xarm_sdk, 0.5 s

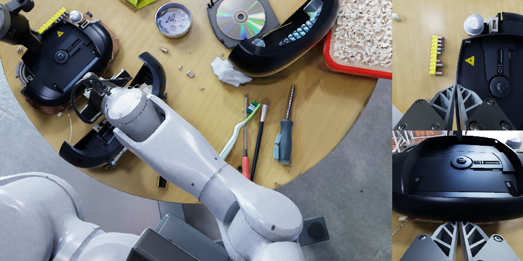R 255 398 40, 13 72 -68, 98 -18 0, 0. L 274 549 78, 28 -7 -96, -12 -99 4, 3. Camera 105 10 1080, 18 12 -98, 54 -84 0
right.set_servo_cartesian([255.3, 397.7, 40.2, -179.8, -46.8, 79.8])
right.set_gripper_position(0)
left.set_servo_cartesian([274.3, 548.6, 78.3, 177.8, -16.8, -6.0])
left.set_gripper_position(26)

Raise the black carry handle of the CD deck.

right.set_servo_cartesian([255.0, 399.8, 78.1, -179.6, -50.7, 79.4])
left.set_servo_cartesian([274.9, 549.0, 78.8, 177.9, -16.9, -6.0])
left.set_gripper_position(0)
